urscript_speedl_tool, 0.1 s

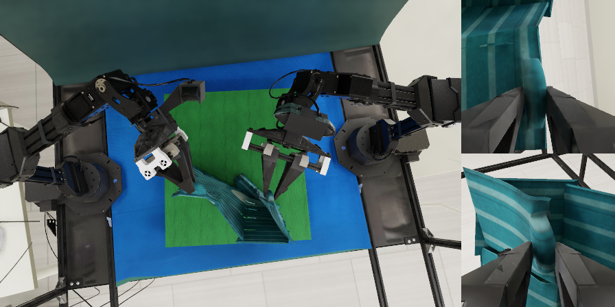R 73 553 36, -31 25 -92, -95 -4 31, 12. L -69 535 50, 56 38 -73, -4 -87 -48, 12. Camera 1050, 0 98 19, 100 0 0

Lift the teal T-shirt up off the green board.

speedl(in_tool([0.220, -0.017, 0.077, 0.07, 0.11, -0.01]), a=5) # right
rq_move(255) # right
speedl(in_tool([-0.024, 0.245, 0.021, -0.23, 0.05, -0.20]), a=5) # left
rq_move(255) # left
